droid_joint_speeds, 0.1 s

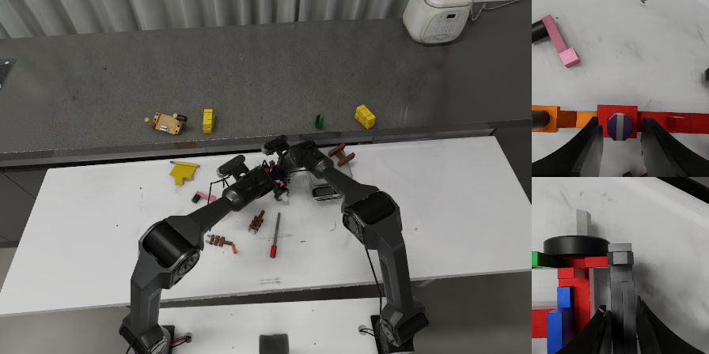R joints 26 126 -101 6 45 -9, 469 -48 46, 30 23 -93, 54 -84 -3, 17. L joints -42 115 -90 29 65 -88, 377 77 94, 38 27 -88, 55 -84 -2, 27. Camera -98 10 933, 53 -1 -85, -5 -100 -2

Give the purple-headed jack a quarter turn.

[0.00, 0.00, 0.00, 0.00, 0.00, 0.00, 1.00, -0.07, -0.18, 0.02, -0.01, 0.04, 0.04, 0.73]
